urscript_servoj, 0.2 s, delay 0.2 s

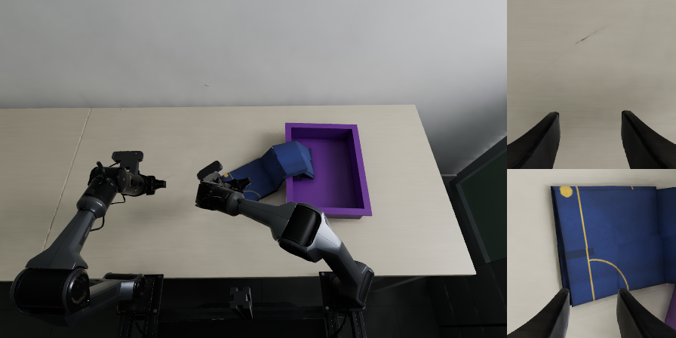R joints 61 125 -94 -30 67 51, 294 31 107, 44 -21 -87, 31 -87 37, 35. L joints -3 75 -48 0 47 -3, 282 293 170, 36 0 -93, 2 -100 0, 45. Camera -102 -39 968, 49 0 -87, 0 -100 -1
servoj([1.0718, 2.1825, -1.6404, -0.5291, 1.1697, 0.8880]) # right
rq_move(166) # right
servoj([-0.0472, 1.3013, -0.8297, 0.0036, 0.8216, -0.0581]) # left
rq_move(140) # left

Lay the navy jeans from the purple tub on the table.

servoj([1.0810, 1.9510, -1.4416, -0.5444, 1.1587, 0.9449]) # right
rq_move(163) # right
servoj([-0.2318, 1.3964, -0.8794, 0.0670, 0.8446, -0.3447]) # left
rq_move(143) # left
